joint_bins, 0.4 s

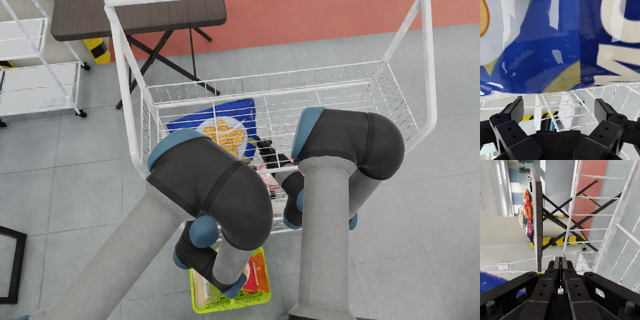R joints -196 -2 101 -260 -53 79, 640 -138 725, 89 37 -25, -23 -9 -97, 1. L joints -226 -8 114 -245 -39 54, 582 123 724, 89 21 -40, -38 -13 -91, 85. Camera 152 1 1651, 42 -7 -91, -15 -99 1

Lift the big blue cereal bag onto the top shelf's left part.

130 128 128 127 126 129 1 127 128 127 130 129 127 254
